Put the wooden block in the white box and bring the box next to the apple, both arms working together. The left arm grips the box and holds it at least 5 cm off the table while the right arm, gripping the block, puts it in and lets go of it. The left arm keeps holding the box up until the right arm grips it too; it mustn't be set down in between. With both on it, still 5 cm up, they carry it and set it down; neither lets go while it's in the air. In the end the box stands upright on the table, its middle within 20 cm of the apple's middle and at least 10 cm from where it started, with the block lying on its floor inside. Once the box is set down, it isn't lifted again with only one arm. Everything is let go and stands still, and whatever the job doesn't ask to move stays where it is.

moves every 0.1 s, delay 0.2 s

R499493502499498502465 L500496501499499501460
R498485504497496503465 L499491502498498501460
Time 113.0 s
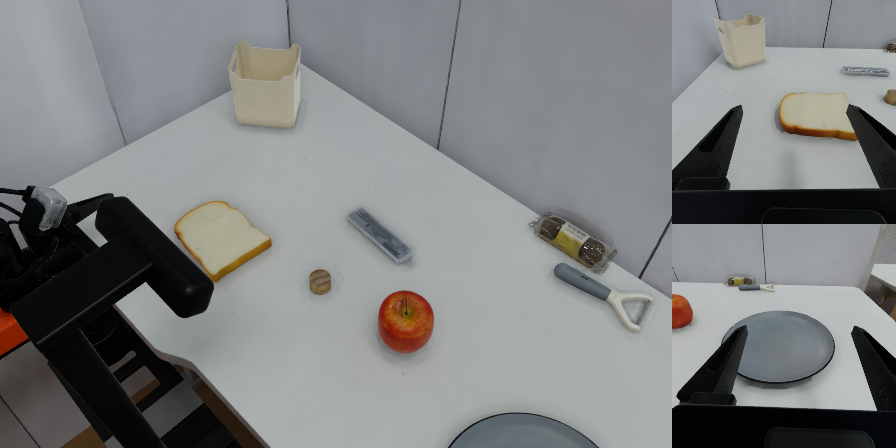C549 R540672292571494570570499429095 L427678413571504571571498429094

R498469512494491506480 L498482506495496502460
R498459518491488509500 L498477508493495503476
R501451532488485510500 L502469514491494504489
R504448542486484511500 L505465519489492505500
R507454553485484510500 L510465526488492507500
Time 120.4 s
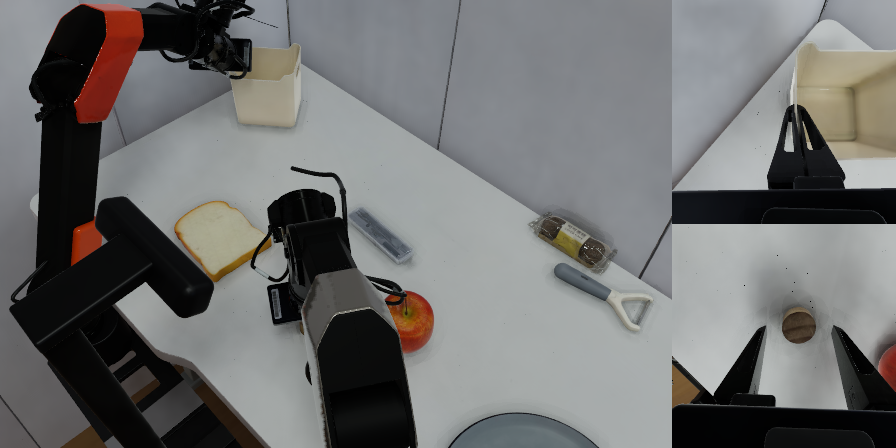C549 R491701382493595530597500522059 L453679503511571570599495489002

R500502500499500500460
R500501500500500500460
R500500501501500500469
R500499501500500500469
R500499501500500500469
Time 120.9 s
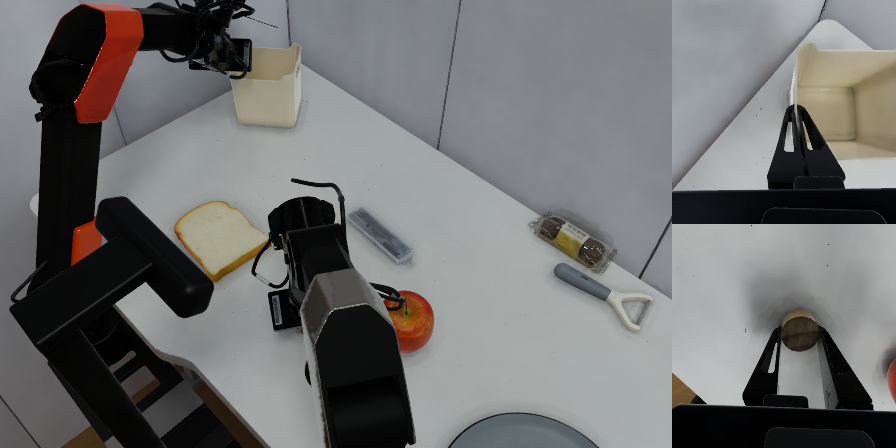C549 R491703382493595529597500522031 L453679503511571570599495489002

R500495501501501501490 L501493498
R500490502501503502490 L502485496
R501481503502509503490 L506474482503502500499
R501473504504513504490 L512464471508504500499
R502467504505518506490 L519458453512508499499
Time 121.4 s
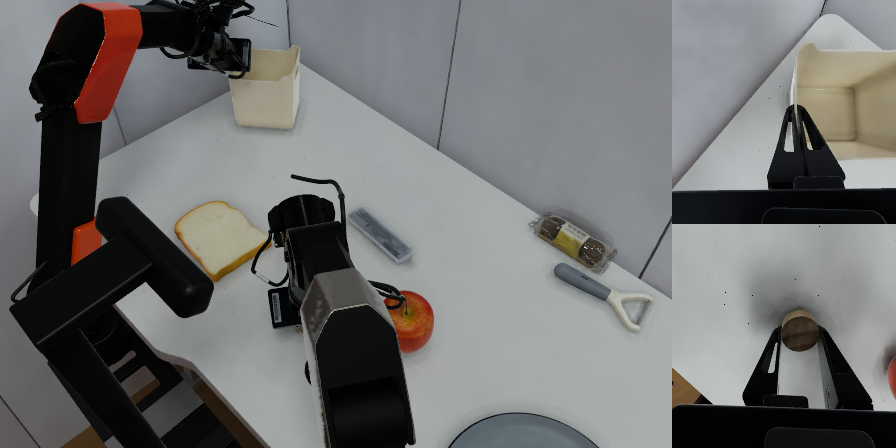C549 R491700382493595530599502516031 L453678501510572568599497488002

R503465503506522507490 L523459442515510498499
R504465503507523507490 L524464434515511498499
R504466502507523507490 L523467432516512498499
R504468501506523508490 L523471431516513497499
R504469501507523508490 L524475430516513497499
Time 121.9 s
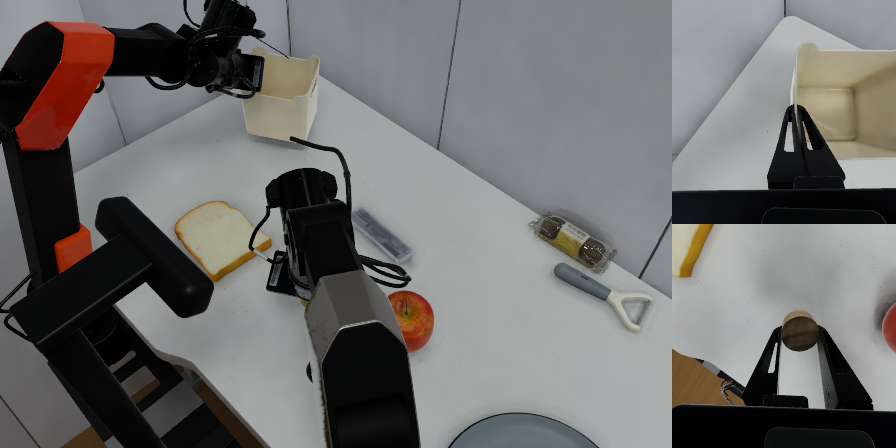C549 R493685384496591541596515476031 L464666475519558579596503474002

R505470501507523509490 L524478430516514497499
R504471500507523510490 L524481430516515498499
R505472500508523510490 L524483430517516498499
R505473499508522510490 L525486430517517498499
R505474499508521510490 L523489433517517498499
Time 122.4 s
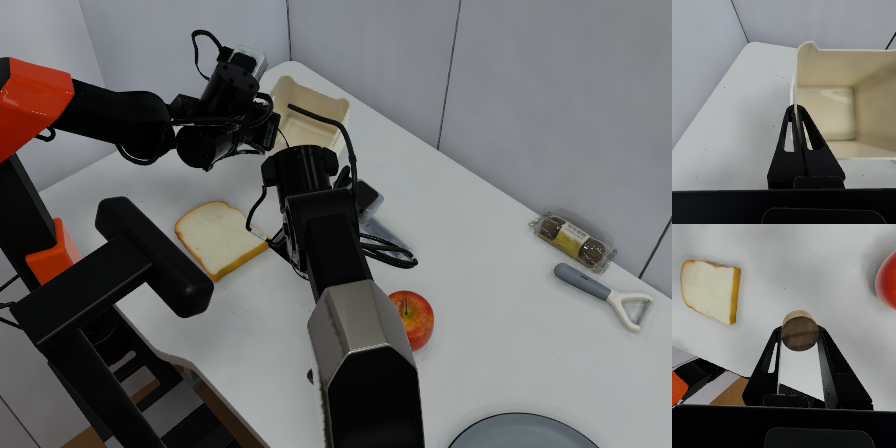C549 R495671384501586551572535440031 L477658443537535586588515456002

R506475500508522511490 L522491437517517498499
R506476499508522512490 L518494449515515498499
R506477499509521512490 L515499459513513499499
R505479500509520512490 L510501469512511499499
R505480501509519512490 L509501474511510500499
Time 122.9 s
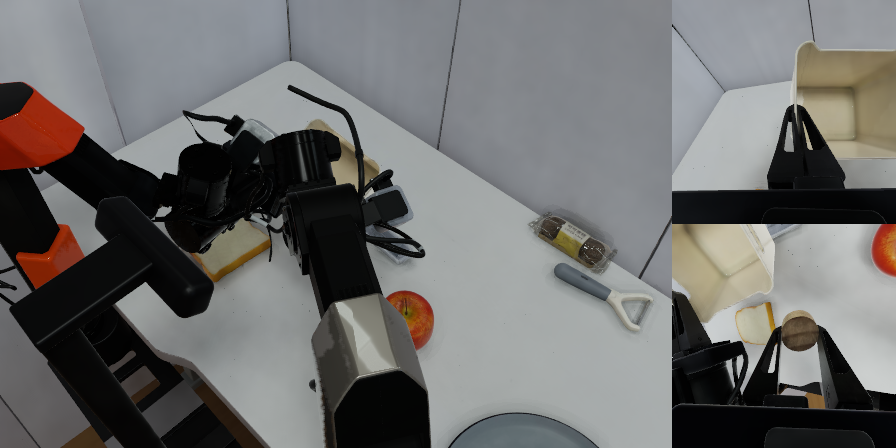C549 R498661384505580559537554424031 L487654418558512581575530441002

R505487503507515510490 L506501482510509500499
R505491504506512508490 L505501487509509499499
R505497506505508505490 L502501494507506499499
R504501506503505503490 L501501497505504500499
R503503503501503501490
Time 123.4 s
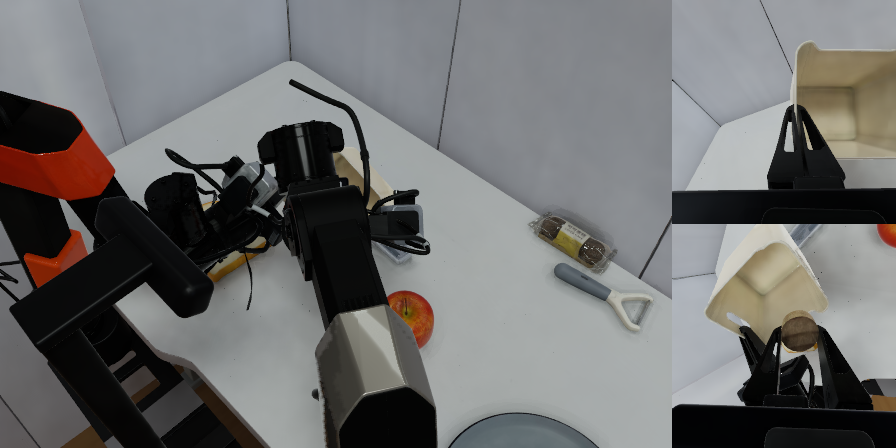C549 R500654386509573567503568426031 L490654408572497570564543436002

R503501502
L500498501
R502499501 L500497501
R502499501 L500498501
hold
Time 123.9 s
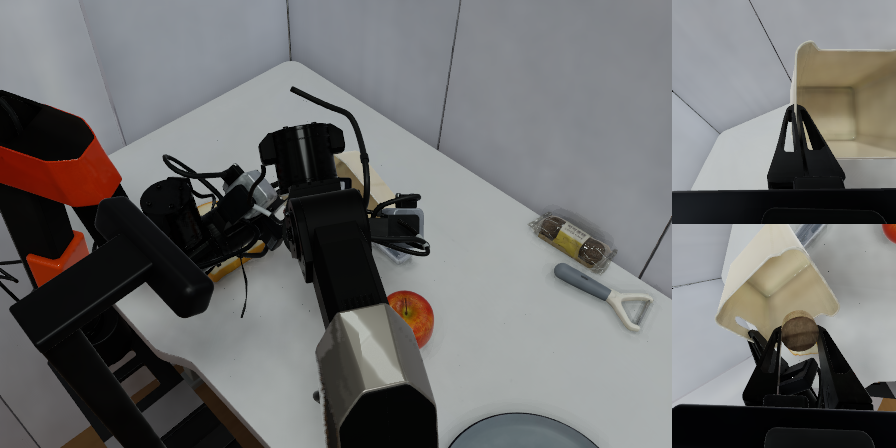C549 R501655386510573568500568427031 L491654407573496568562545436002

hold
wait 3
R501505505
R503510510500500501490
R504518518
R504524523499500501490
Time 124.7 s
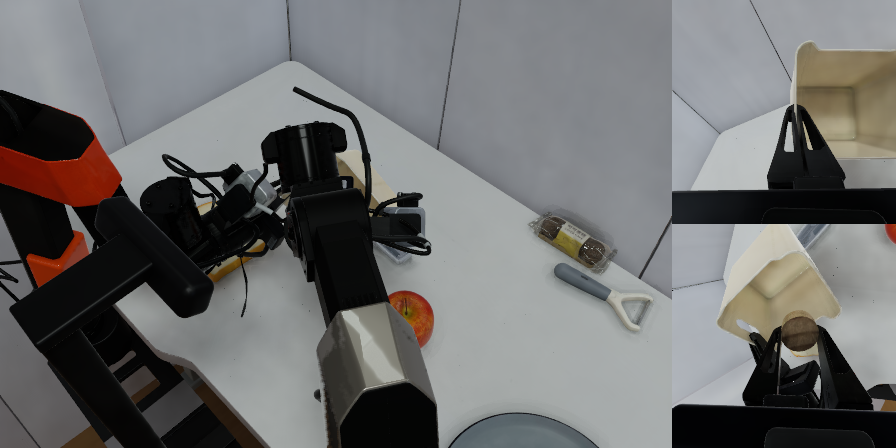C549 R502656388510572569499569428031 L491654407573496568562545436002

R504526526
R504525527
R503521525
R501517522
R501512516
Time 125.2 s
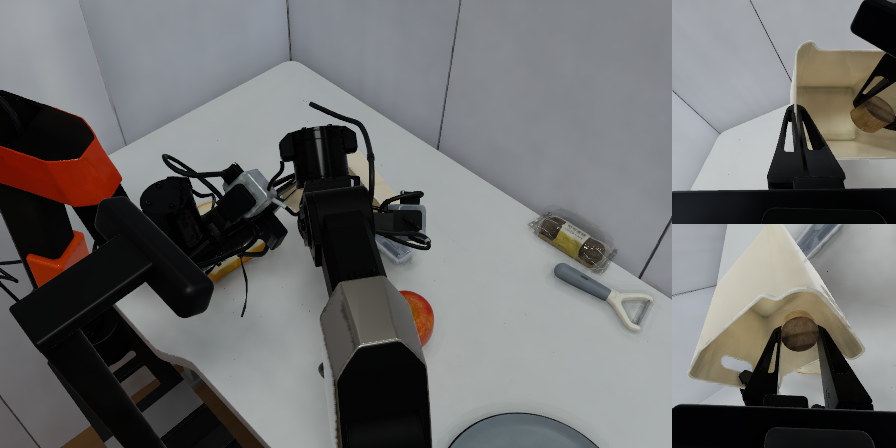C549 R503668400510573567499568426031 L491654407573496568562544436002

R501508513
R500503507500500501514
R499499502500500501509
R499499499500500500507
hold
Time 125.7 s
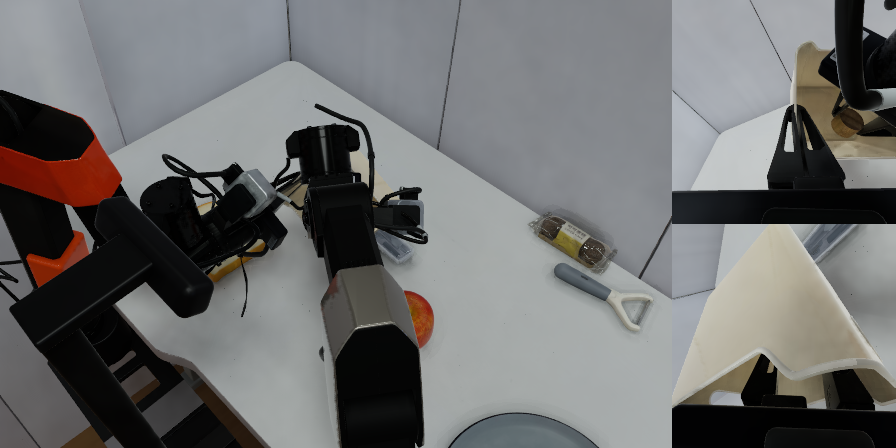C549 R504672406510573567498568427036 L491654407573496568562545436002

hold
hold
hold
R499495494
R499490488
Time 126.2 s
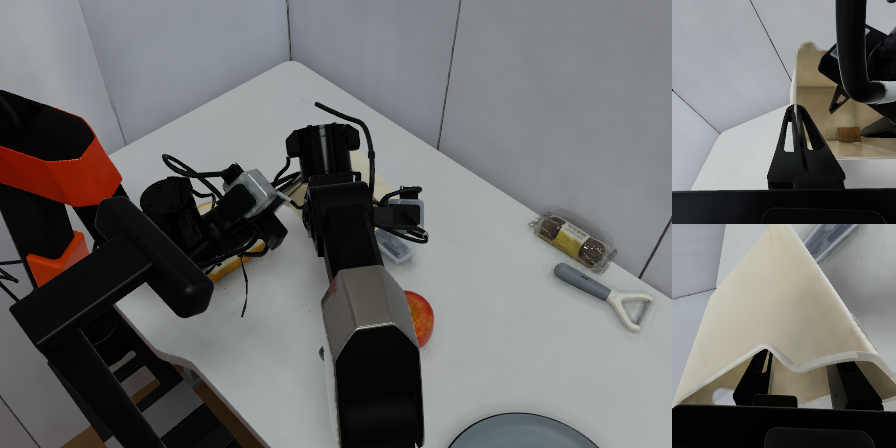C549 R504672406509573568498568427040 L491654407573496568562545436002

R498480477
R496474469
R495469463
R495468461500499500500
R498474472502488491500 L499500501497501502499
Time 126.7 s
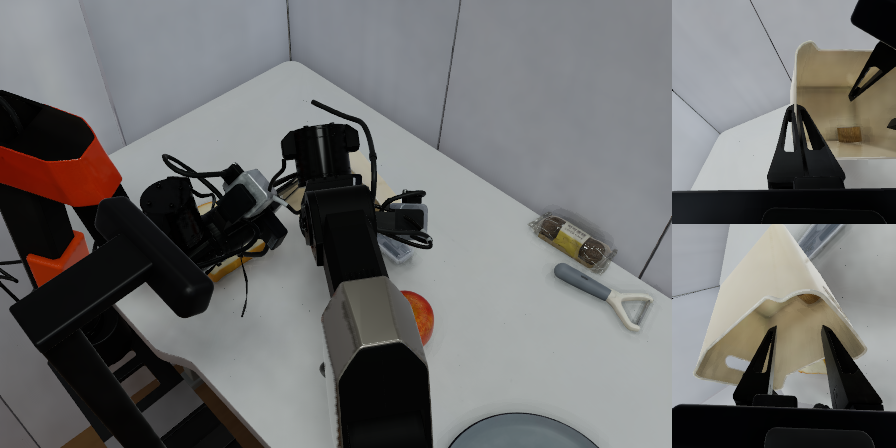C549 R503662394510573568498568427040 L491654407573496568562545436002

R501480484504477482500 L499500502495502503499
R502487493505475480500 L496494503493503504499
R503490497504476481500 L495491504491504504499
R503490500503478482500 L494489505490505505499
R503490502503480482500 L494488506489505505499
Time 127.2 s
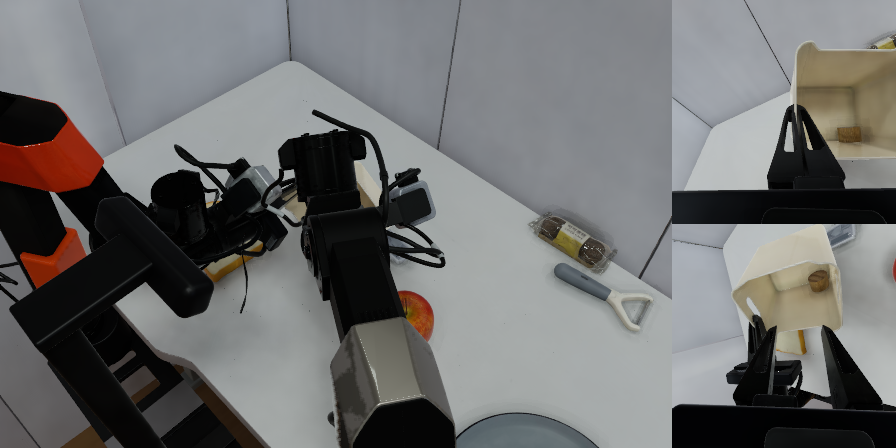C549 R503652386504567574537568437040 L491657408575507565556544430002

R503490504502479482500 L494489507487505506499
R503492505502478481500 L494490507486506507499
R504493507501478480500 L494493509485507509499
R503497507500477479500 L495496510483507510499
R504502509499476478500 L495502511481507512499
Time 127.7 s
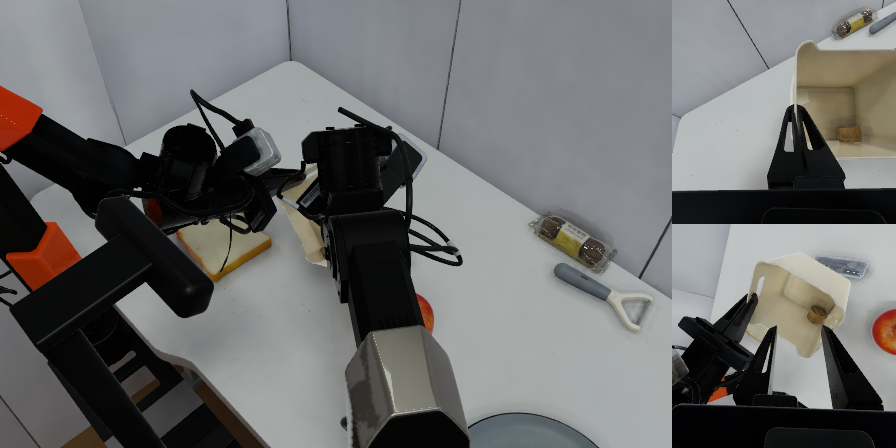C549 R503647388494564577584545469040 L490656409580537548538531413002

R505506509498476478500 L496507510479508514499
R504509509498479481500 L498510511480507514499
R504511509497482484500 L500513511482507514499
R503510507498487489500 L501512509487505512499
R502508507499492494500 L501510508491502509499
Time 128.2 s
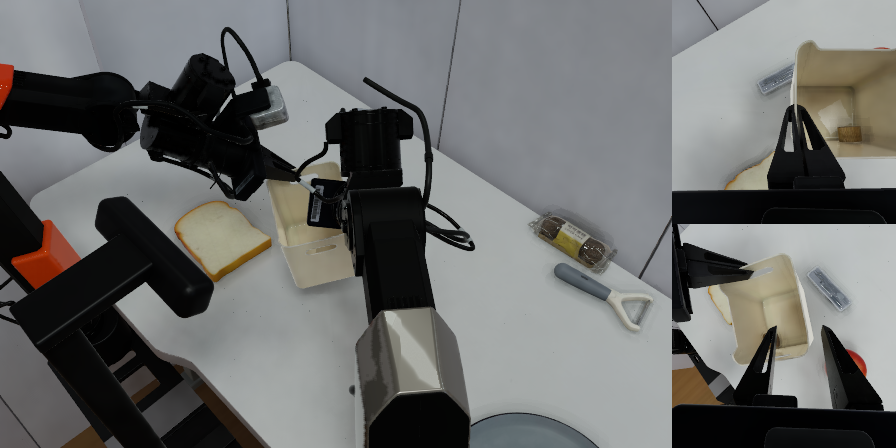C549 R504650391487568572599509509040 L488659411574565515517503402002

R501505504499497497500 L501507504495501505499
R501502502 L500504502
L500502500
hold
hold
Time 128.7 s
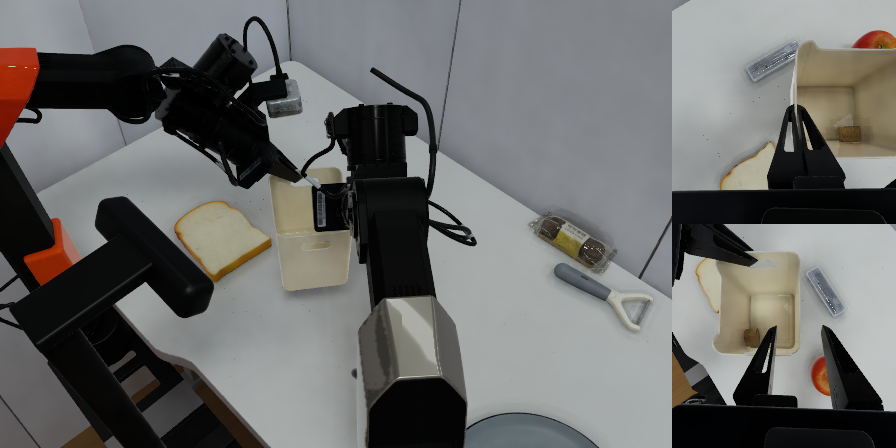C549 R504652393486570570599504515040 L488662413569571508516496401002

hold
hold
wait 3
R500504502
R499508505501499500500
R498518512
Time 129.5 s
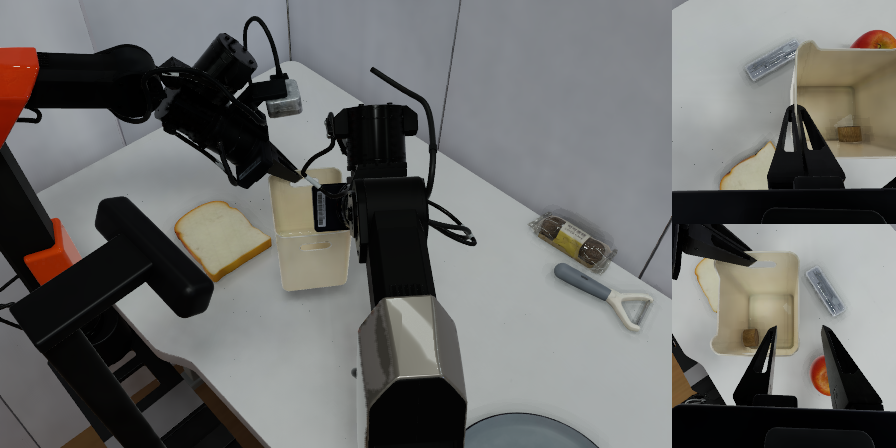C549 R505652393487570570599504515040 L488662413569572508516496401002

R497526516501499499500
R497526516
R497524513
R498516510
R497511508
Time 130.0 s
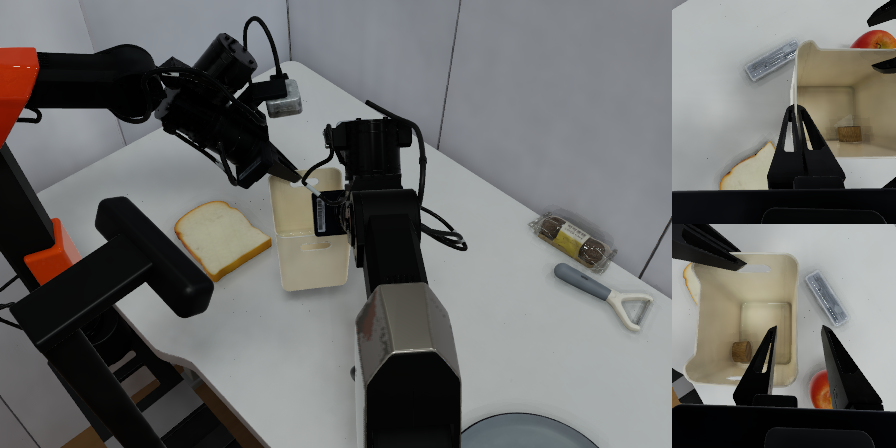C549 R504662400487569571599503516040 L488662413569572508516496401002

R498506504500500500460
R498502502500500500460
R499500501500500500476
hold
hold
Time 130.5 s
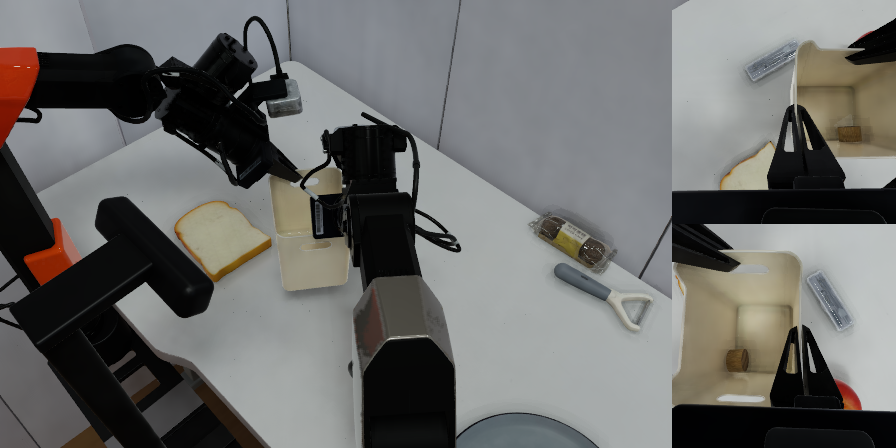C549 R503665402486569571599503516002 L488662413569572508515496401002

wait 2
R500501497 L500500496
R500501493 L500501493
R500500484 L499501484
R499500477 L498499477
R498500469 L498498469
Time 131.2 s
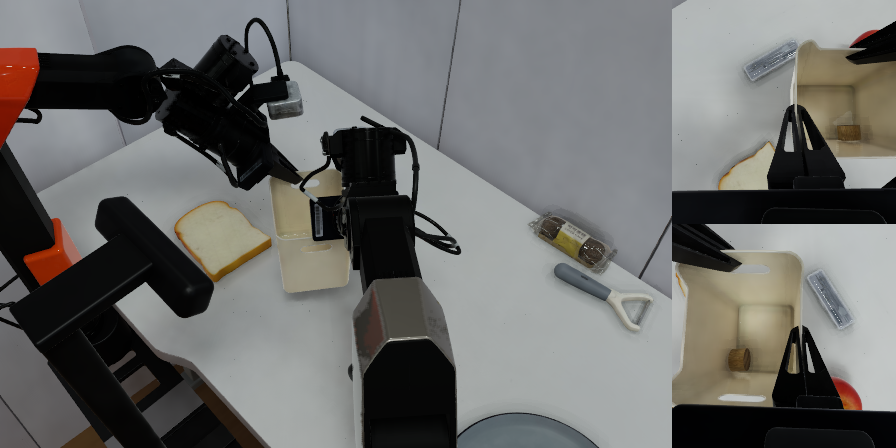C549 R503665400487569571599502516002 L489662411569572508516496401002

R497500464500501500498 L498498464500502499499
R497500459 L497499459
R497500456500501501498 L497498456500502500499
R497504462 L498503462
R498508469 L498508469
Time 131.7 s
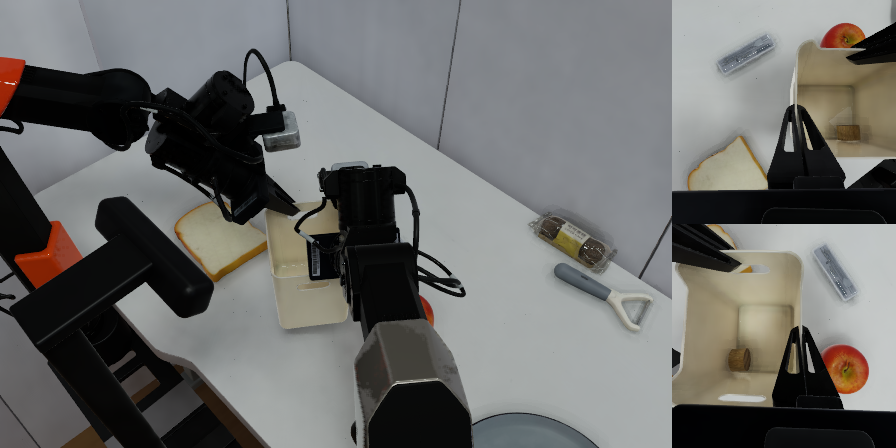C549 R503665385487569571599503515002 L488662396569572508516496401002

R498518480 L498518479
R499525487 L498525487
R499530494 L498530494
R499531497 L499530497
R499525498 L499524499
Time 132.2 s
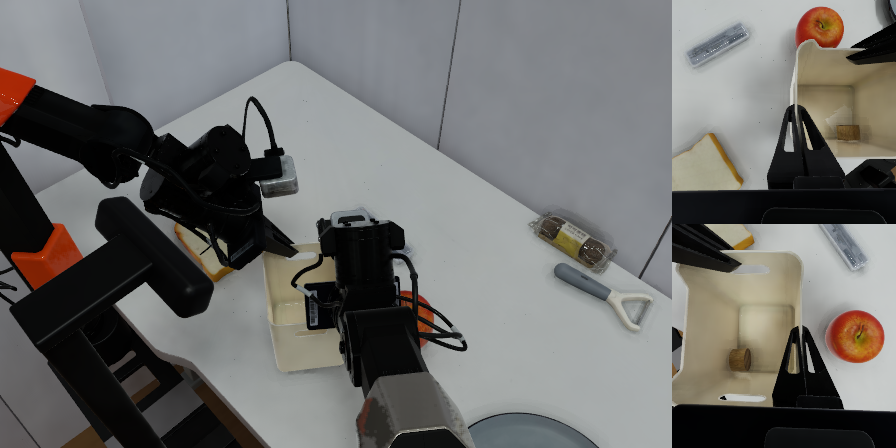C549 R503673374487568572599503515002 L488669385569572508515496401002

R499519498 L499519499
R500514498 L499514499
R500512498 L499511499
R500507499 L499507499
R499506499 L499505499
